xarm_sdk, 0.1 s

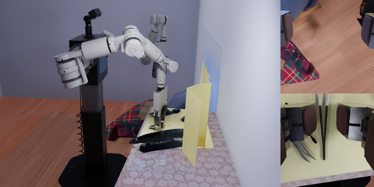R 474 -120 18, 0 0 -100, -32 -95 0, 37. L 443 432 218, -8 -4 -100, -64 -77 8, 102. Camera 523 -1774 866, -10 93 -34, 99 11 0
right.set_servo_cartesian([474.1, -120.2, 17.7, -179.9, 0.3, -18.9])
right.set_gripper_position(312)
left.set_servo_cartesian([443.1, 431.9, 217.8, 175.5, 2.1, -39.8])
left.set_gripper_position(850)

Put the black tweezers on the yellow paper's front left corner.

right.set_servo_cartesian([474.2, -122.5, 12.3, -179.9, 0.2, -19.0])
left.set_servo_cartesian([443.1, 431.8, 217.8, 175.6, 2.0, -39.8])
